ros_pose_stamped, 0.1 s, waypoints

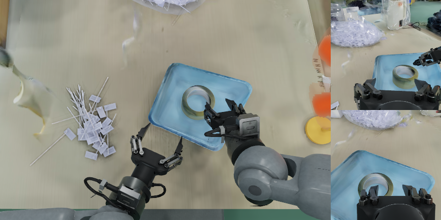R 501 -142 116, 66 11 -75, 17 -98 0, 58. L 408 6 172, 79 -35 -50, -40 -92 0, 89. Camera 296 3 853, 24 0 -97, 0 -100 -1
right_pose: {position: {x: 0.5014, y: -0.1420, z: 0.1164}, orientation: {x: -0.931, y: -0.082, z: -0.355, w: 0.030}}
right_gripper: {position: 0.0578}
left_pose: {position: {x: 0.4084, y: 0.0064, z: 0.1723}, orientation: {x: 0.847, y: -0.179, z: 0.489, w: 0.101}}
left_gripper: {position: 0.0889}

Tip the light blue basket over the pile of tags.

right_pose: {position: {x: 0.4865, y: -0.1442, z: 0.1430}, orientation: {x: -0.918, y: -0.082, z: -0.385, w: 0.034}}
right_gripper: {position: 0.0822}
left_pose: {position: {x: 0.4085, y: 0.0066, z: 0.1721}, orientation: {x: 0.847, y: -0.180, z: 0.489, w: 0.100}}
left_gripper: {position: 0.0894}
